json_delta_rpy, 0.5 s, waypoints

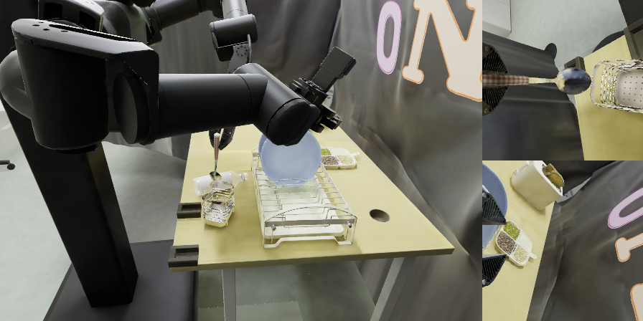R 545 -174 350, 57 74 -36, 63 -68 -38, 32. L 262 -162 280, -32 -59 -74, 93 -34 -13, 13. Camera 269 -828 614, 7 86 -50, 100 -8 0

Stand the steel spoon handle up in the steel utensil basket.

{"right": {"position": {"x": 0.0, "y": 0.0, "z": 0.1}}, "left": {"position": {"x": 10.9, "y": 2.7, "z": -70.9}, "rotation": {"roll": -0.2, "pitch": -0.1, "yaw": -0.2}, "grip": 0.00}}
